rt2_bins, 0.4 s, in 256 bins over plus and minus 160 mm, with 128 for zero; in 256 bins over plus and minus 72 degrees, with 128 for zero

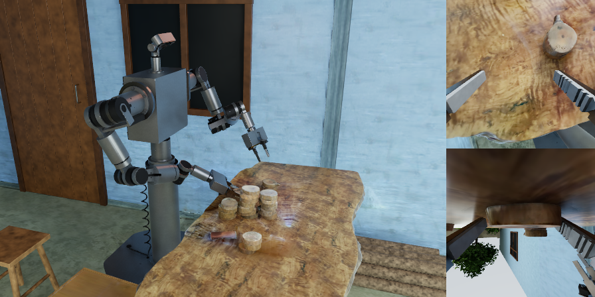R 412 -4 16, 77 38 -51, -45 89 0, 78. L 475 237 117, 48 -16 -86, -31 -95 0, 78. Camera 946 -1678 880, -32 88 -34, 94 34 0

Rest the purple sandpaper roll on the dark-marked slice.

0 123 105 162 123 135 128 0 128 128 128 128 128 128 0
